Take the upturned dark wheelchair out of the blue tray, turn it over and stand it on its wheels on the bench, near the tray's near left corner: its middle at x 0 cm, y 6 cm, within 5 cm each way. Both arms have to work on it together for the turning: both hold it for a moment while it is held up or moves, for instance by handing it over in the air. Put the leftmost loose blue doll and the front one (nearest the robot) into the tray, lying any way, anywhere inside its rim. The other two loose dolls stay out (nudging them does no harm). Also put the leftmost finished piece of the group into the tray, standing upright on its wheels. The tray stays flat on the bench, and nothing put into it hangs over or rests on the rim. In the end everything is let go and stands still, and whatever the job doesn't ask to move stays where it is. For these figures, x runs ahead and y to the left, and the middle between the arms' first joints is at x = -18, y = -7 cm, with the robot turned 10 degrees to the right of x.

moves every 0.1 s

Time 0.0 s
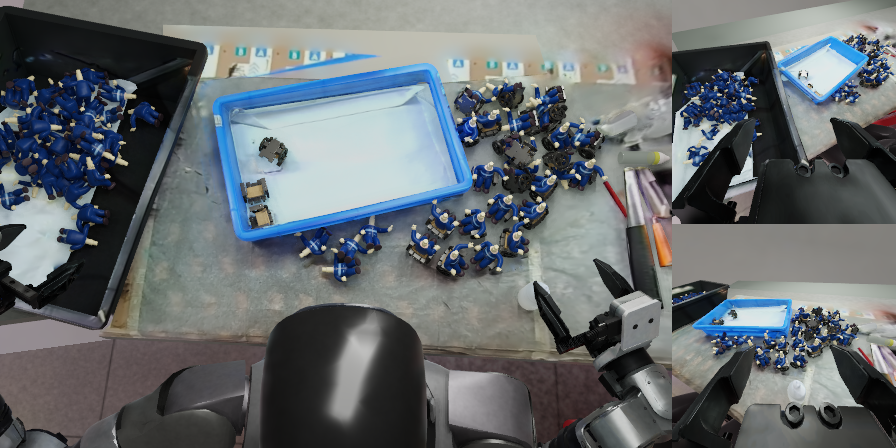C571 R572679296465526590594509534082e555688234 L419665303543559568586495449082e424656240

R493501504498496497460
R486501507495492494460
R469506515490481486460
R456512521486473480478e537478510
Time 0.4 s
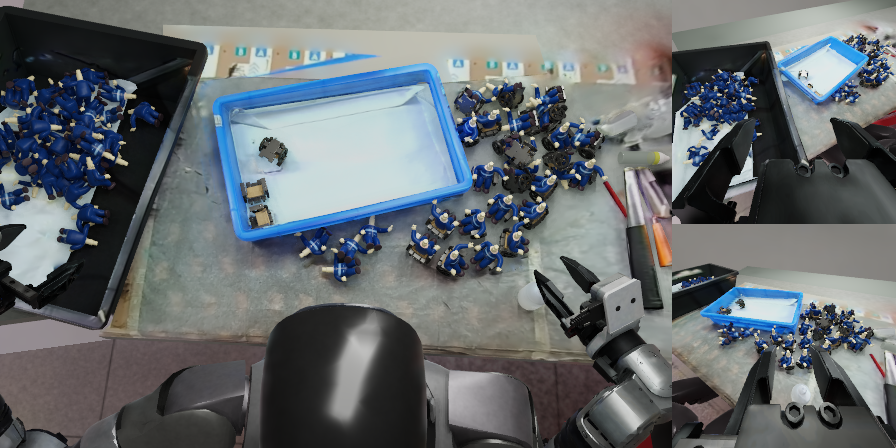C571 R565680300455537581588503547031e561685236 L419665303543559568586495449082e424656240

R448521525482468476491e545472522
R443527524481466477500
R444535521480465478500
R449542518479466476500
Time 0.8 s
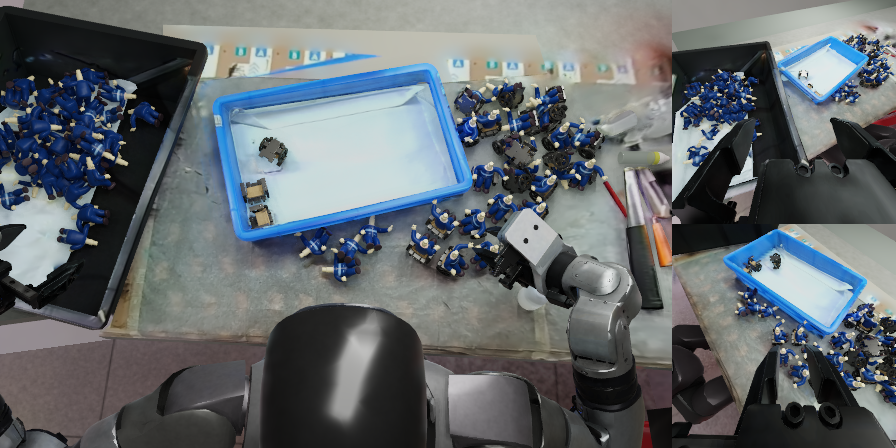C571 R546688310442567546558495581027e575675250 L419665303543559568586495449082e424656240

R461545513480472477500
R470546507481476479500
R484535501486485486500
R495522500492492491500
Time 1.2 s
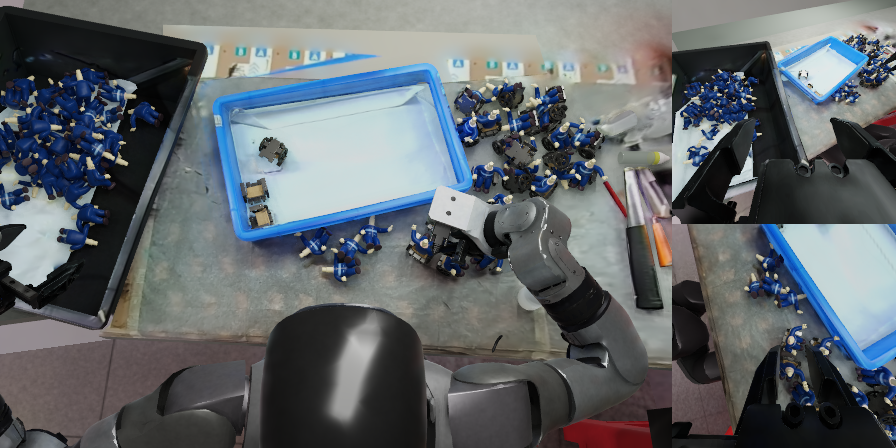C571 R535701313449585515533503594027e577669269 L419665303543559568586495449082e424656240

R501509500497498496500
R501500504
R501496506
R501495507
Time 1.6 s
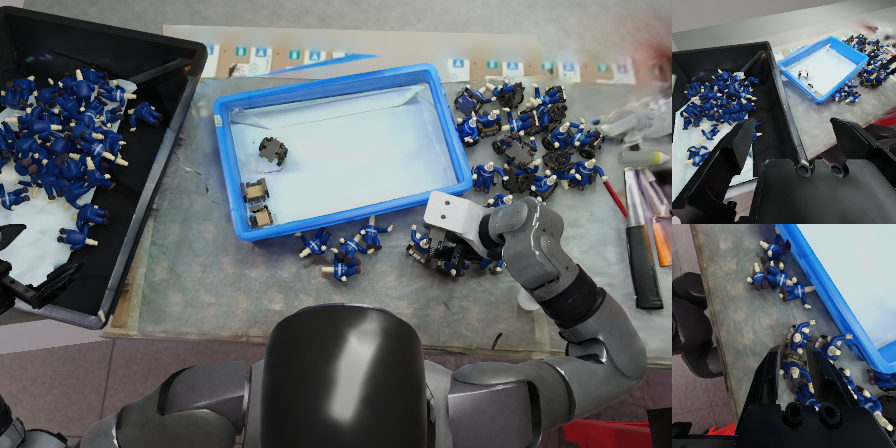C571 R535703312451586511531506595027e577669270 L419665303543559568586495449082e424656240

R501494506503500500500
R500494506503500500500
R500495505
R501497504
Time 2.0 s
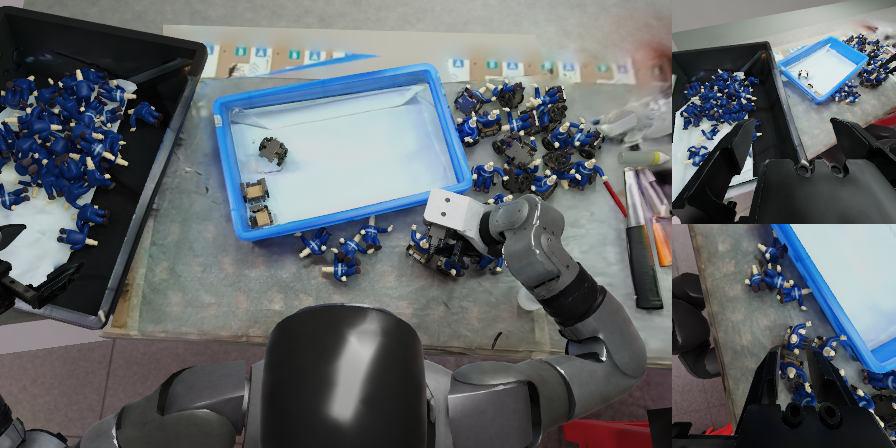C571 R535702314451586513531504595027e577669270 L419665303543559568586495449082e424656240

R501499502
hold
hold
hold
R499503501499500496500
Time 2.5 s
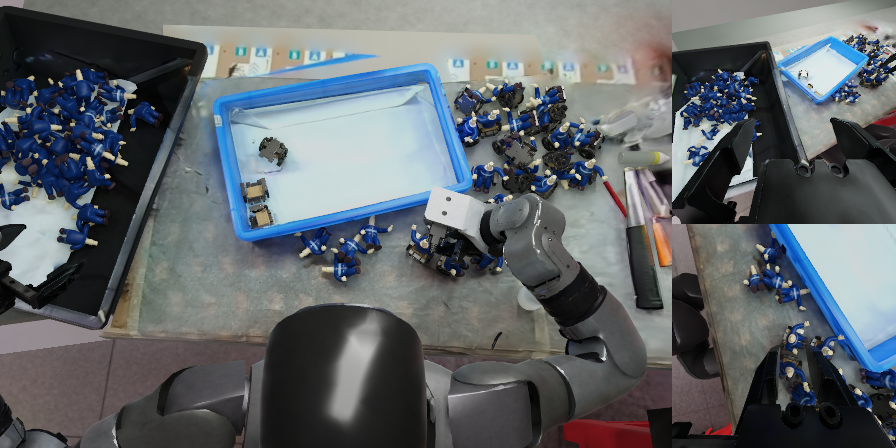C571 R535702314451586513531503595027e576669271 L419665303543559568586495449082e424656240

R498506502499500493500
R496514500497500490500
R494519499496500489500
R494519499497500492500
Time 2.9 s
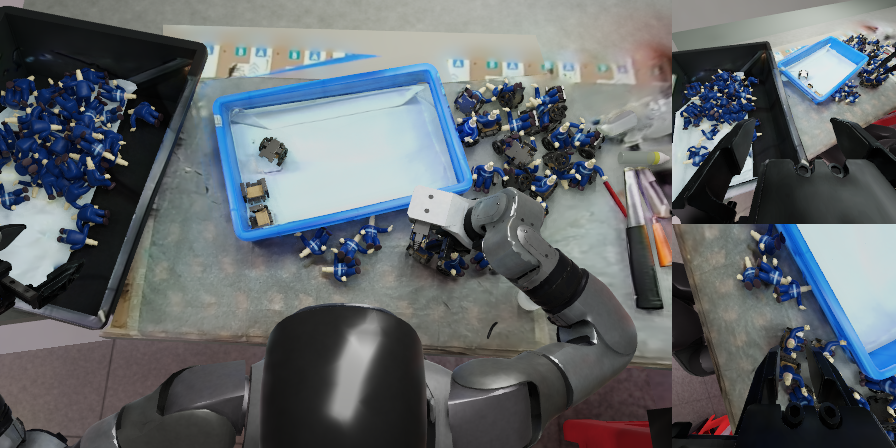C571 R533705315460591511531502595027e574669276 L419665303543559568586495449082e424656240

R497518499498501495500
R499513499
R499509499
R500505499
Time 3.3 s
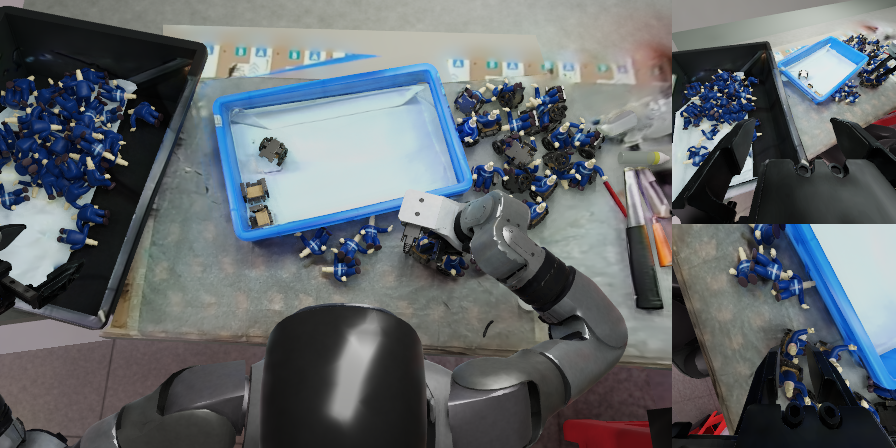C571 R532709315462592510531503595027e573670277 L419665303543559568586495449082e424656240

R500503499
R500502499499500500473
R500502499499500500473
R500502499499499500487
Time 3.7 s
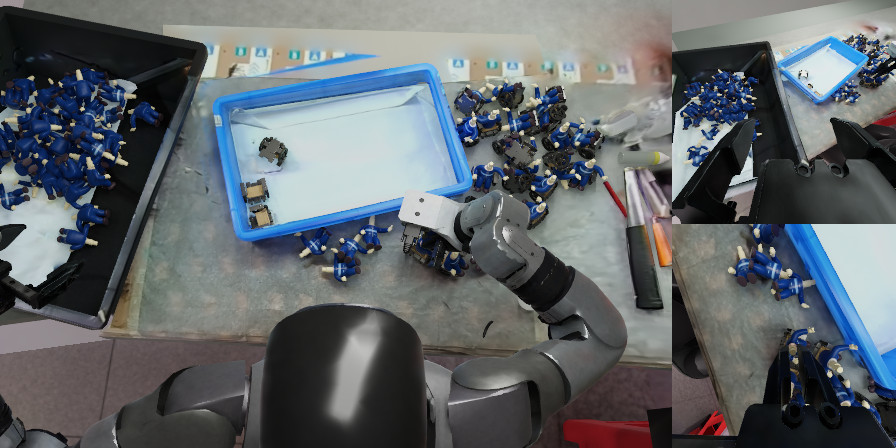C571 R532709315463592510532503595008e573670277 L419665303543559568586495449082e424656240

R500502499500499500492
R499501499500500500492
R500501499500500499492
hold
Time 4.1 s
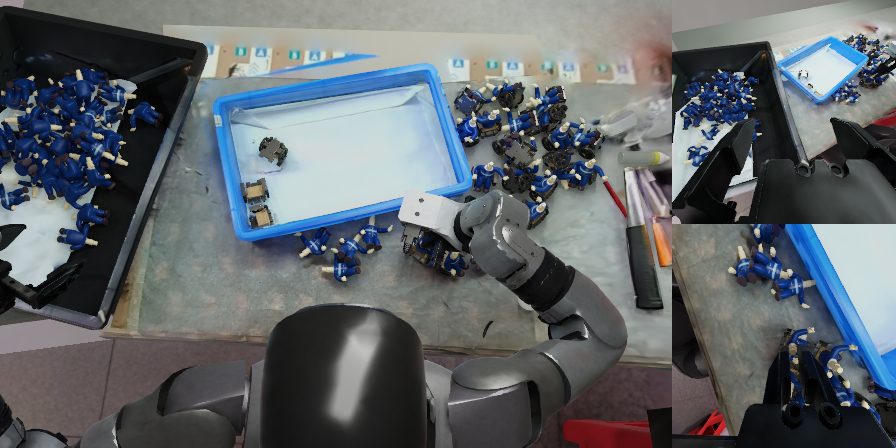C571 R532709315463592510531503595008e573670277 L419665303543559568586495449082e424656240

hold
hold
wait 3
R500497499
R500493499
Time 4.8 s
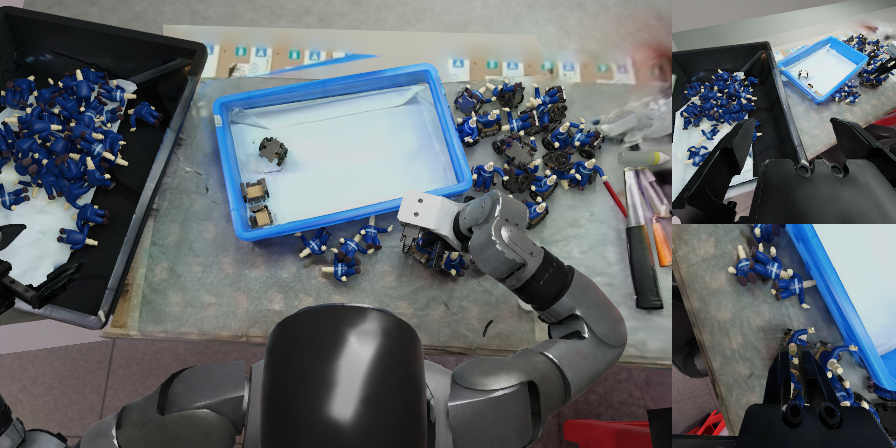C571 R532709315463593510531502595008e573669278 L419665303543559568586495449082e424656240

R500475499
R500459501
R498446506
R496443510498499502492
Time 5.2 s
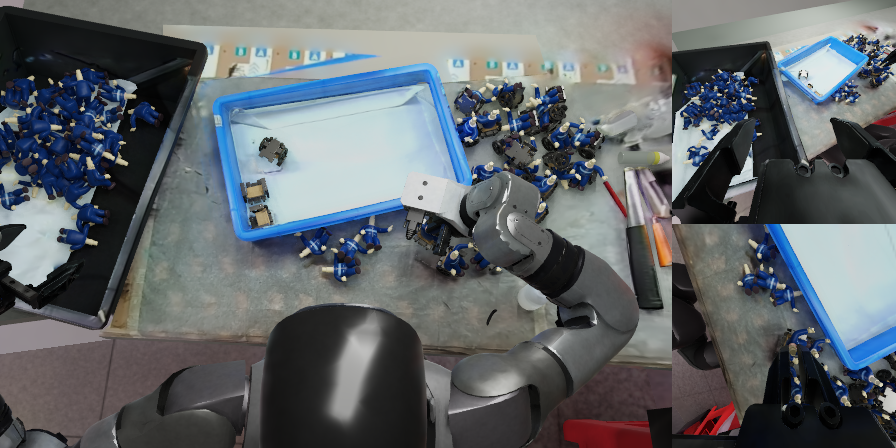C571 R532694318465593512530499595008e573662283 L419665303543559568586495449082e424656240

R493456525498498502492
R493473538496498501492
R491497550496498501492e476482526
R493513556498498500492e469490526
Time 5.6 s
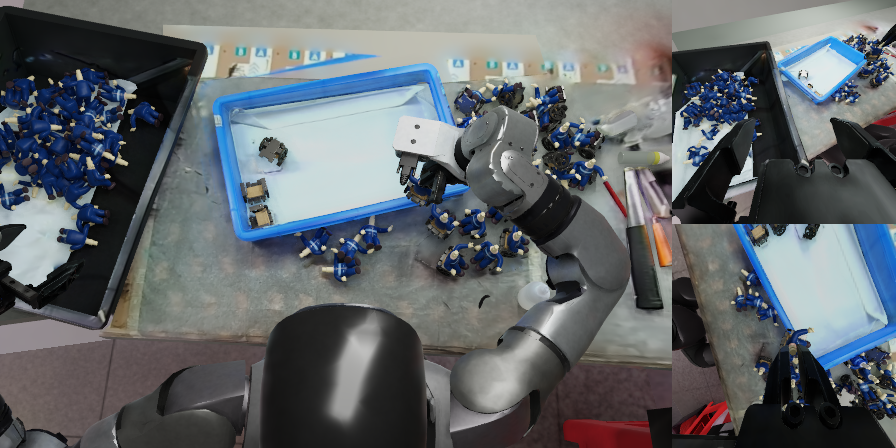C571 R529686332464593508526502596008e566653293 L419665303543559568586495449082e424656240

R494532551498498500492
R495541546499498500492
R500541535501499500492
R504536526503499499492
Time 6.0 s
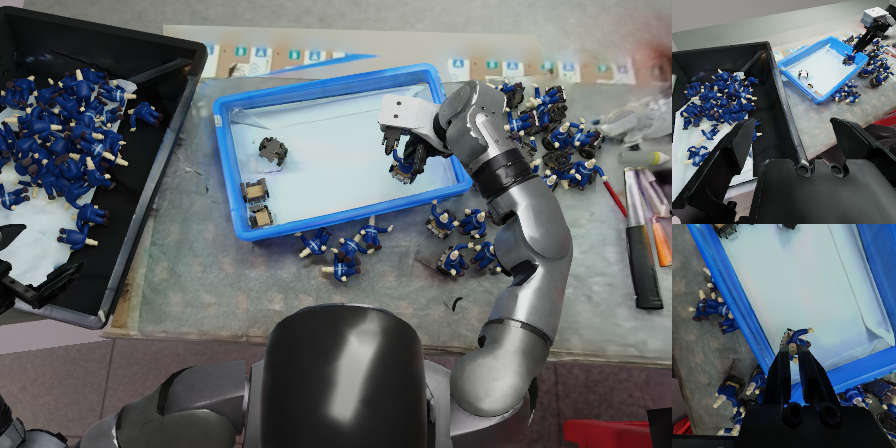C571 R526702346462592504523505597008e554657300 L419665303543559568586495449082e424656240

R506525515
R504517508
R503507505
R500502503
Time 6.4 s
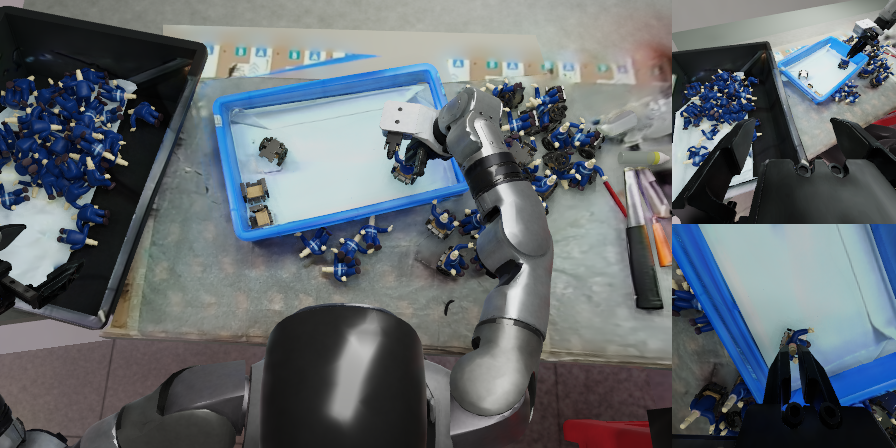C571 R527708348463593505523504597008e550659300 L419665303543559568586495449082e424656240

R500500503
R500499503
R500499503
R499499502
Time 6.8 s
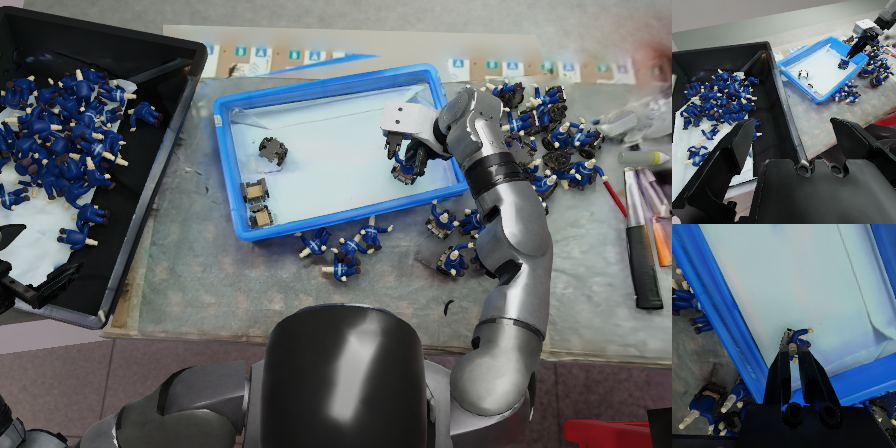C571 R527708348462593505522504597008e550659300 L419665303543559568586495449082e424656240

R499499502
R500499503
R500499503
R500499502
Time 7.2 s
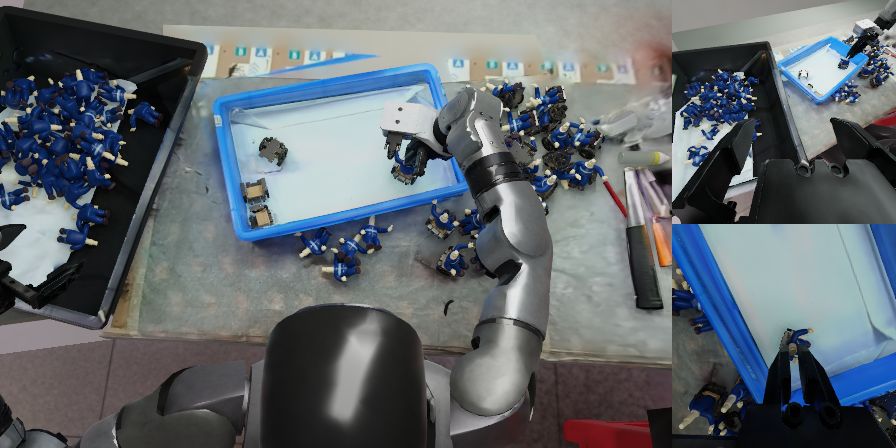C571 R527708348462593505522504597008e550659300 L419665303543559568586495449082e424656240

R499499502
R500499502
R500499502
R500499502
R500499502
R500499502501500500523
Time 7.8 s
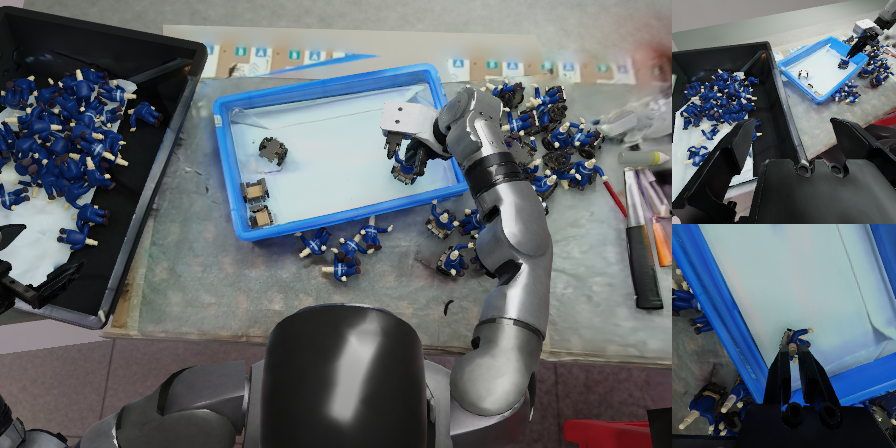C571 R527708348463593506523503597011e550659300 L419665303543559568586495449082e424656240

R500499502501500500523
R499499500499500500516
R499498500
R499497500
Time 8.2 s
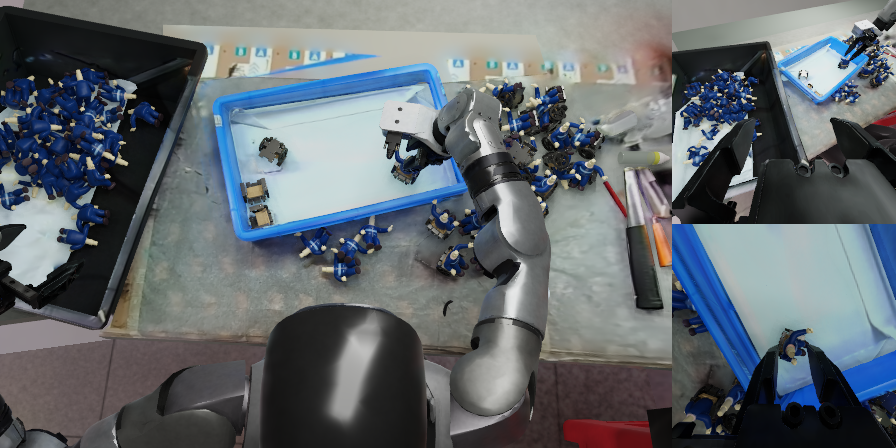C571 R527709348463593506524503597029e550659301 L419665303543559568586495449082e424656240

R499497501
R499497501
R501495500501500501530 L505504505500500500472
R503492499501500501530 L510508510499500501472
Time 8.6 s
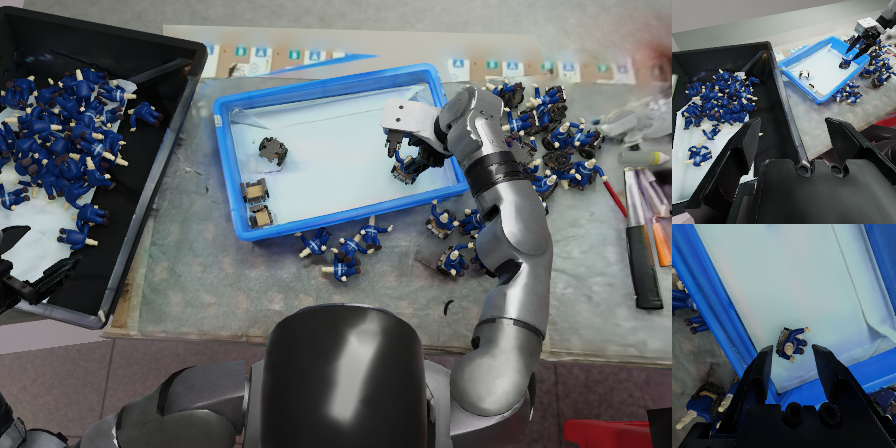C571 R528708349464593507523502597050e552659300 L419666304543559568586496450063e424657241

R502484495506497501517 L524517521498500501484
R500478490511495500500 L534525530497500501500
R492476481525490501500 L543530536e497512517
R481476474535486502500 L545534538497500500500e497513522
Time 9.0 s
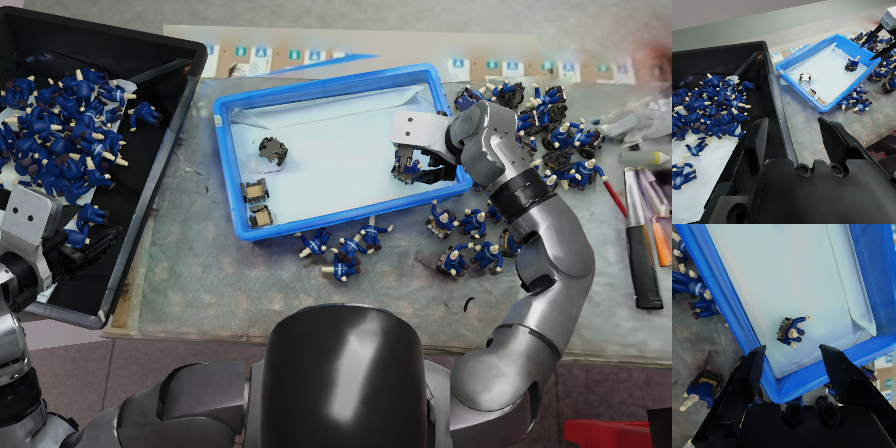C571 R531703344466591522517483597059e563660293 L430674315541560569587497451054e423661246

R475475469542483502500 L548534538498500499500
R472471470546482502500 L548534538499500499500
R476470472549482501500 L548536537
R477469472549482501500 L548537536497500500500
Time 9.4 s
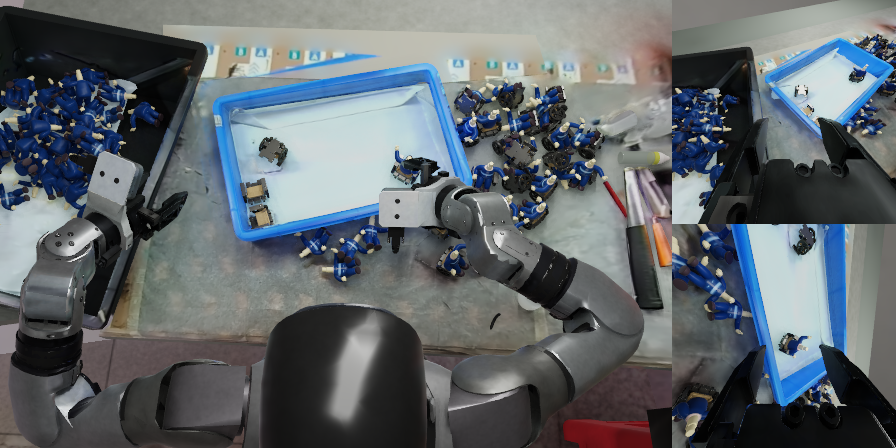C571 R524697332460572557498437578059e575665277 L447683330540558571587498452054e425668259

R477470471549482501500 L548538536494500502500
R478473468548482501500e512509461 L547539535491500504500
R479474466548482501500e508511463 L542544534484500508500
R479474465549482500500 L539549532479500511500
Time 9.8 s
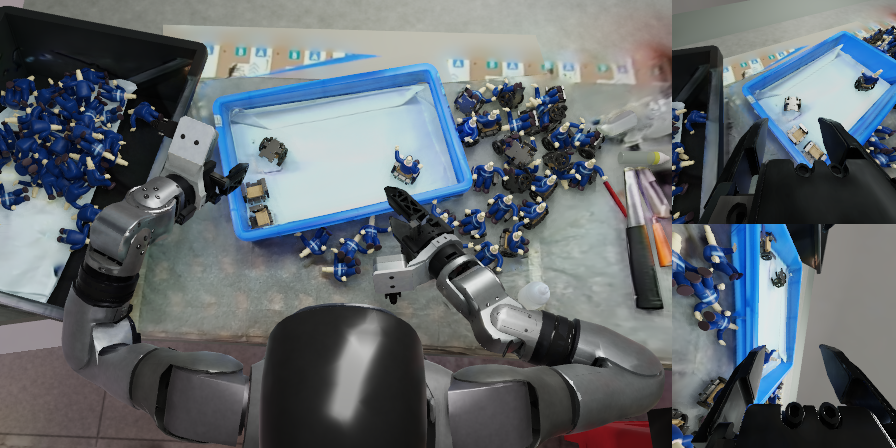C571 R518690322447534578485406531059e579668264 L465694344538565565587497451054e432673278

R480475463549482500500 L530549527476500514500
R481480461548482499500 L521549523475499516500
R482485460544483499500 L507535514482499513500
R483488460542484498500 L500522507489499509500
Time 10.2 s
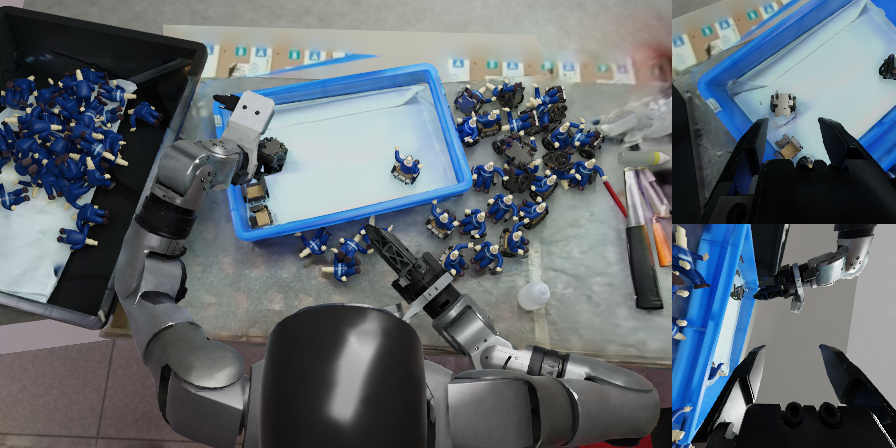C571 R511684310432491573482406471059e578671258 L473708350527585546588498452054e444671294

R488493469531488499500 L497508503496500505500
R493498477521492499500 L502498504e499490505
R497501486509496500500 L502494504e498491503
R499501492 L505493504
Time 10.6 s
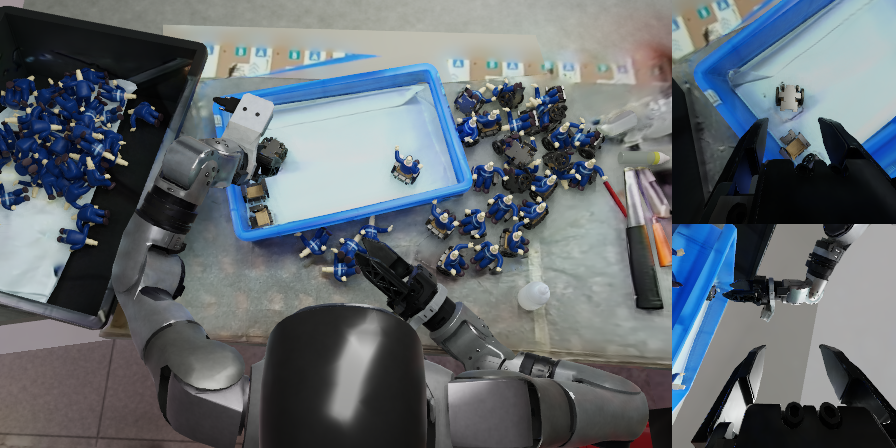C571 R508682305425476562483417447059e576674257 L471711350524587543588499453054e444670295

R500501495 L506493504
R500501496e499502492 L505492504
R500501496 L503494503
R500501496 L502496502
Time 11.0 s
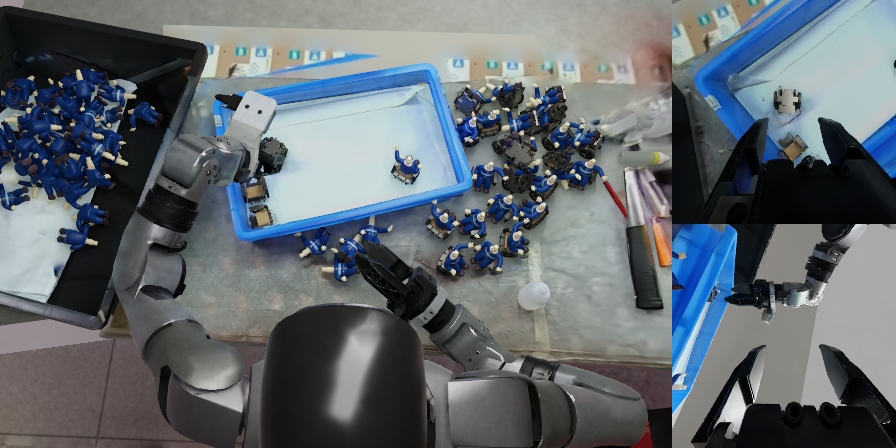C571 R508683304425476562484416448059e576675255 L473710351524586544588500452054e444669295

R500500497 L501497501
R500500498 L501498501
hold
hold
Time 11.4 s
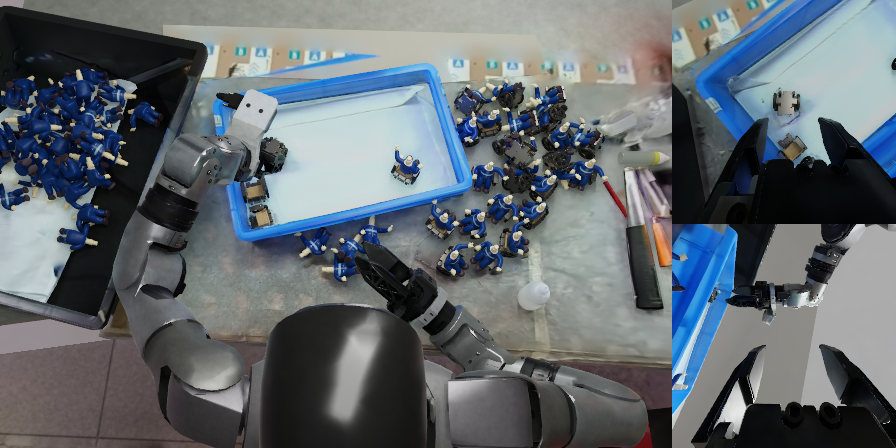C571 R508683304425476562484416448059e576675255 L473709351525586544588500452054e444669296

hold
hold
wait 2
L500505505498501501500
L501509510495501502500
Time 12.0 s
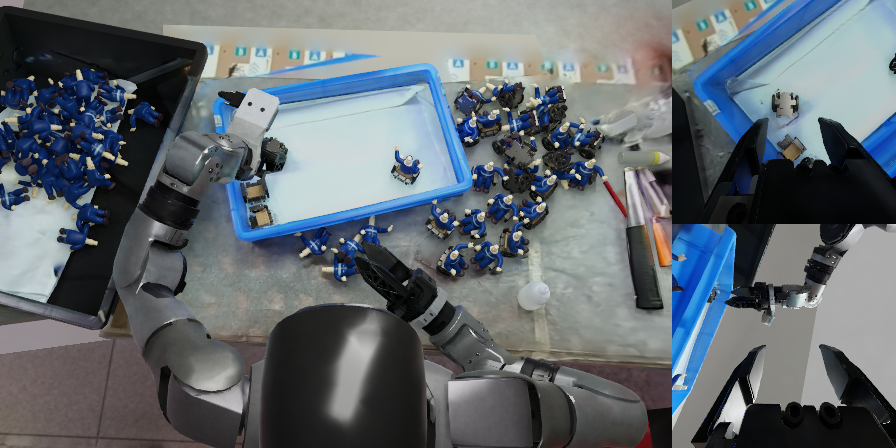C571 R508683304425476562484416448059e576675255 L474709352525587543587499451054e446668297

L500520516493501505500
L500529518490502506500
L497529514493501506500
L492525509496499505500
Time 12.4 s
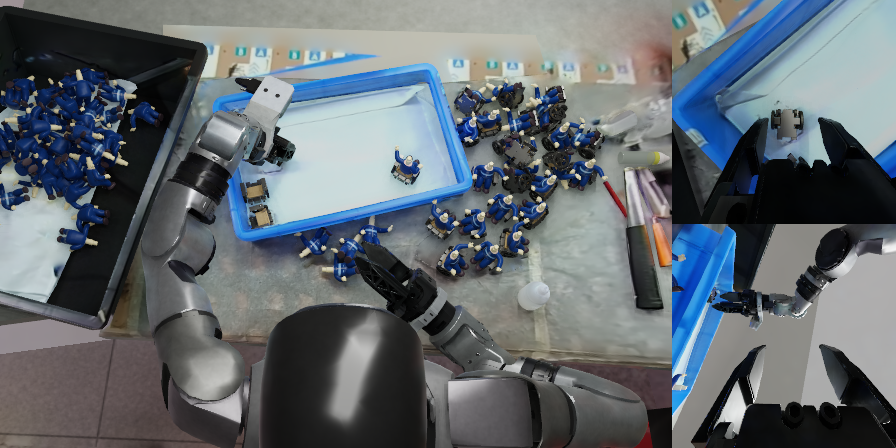C571 R508683304425476562484416448059e576675255 L476716358522591536586499449054e455664303

L493517503498499503500
L496510503
L497504502
L499502501
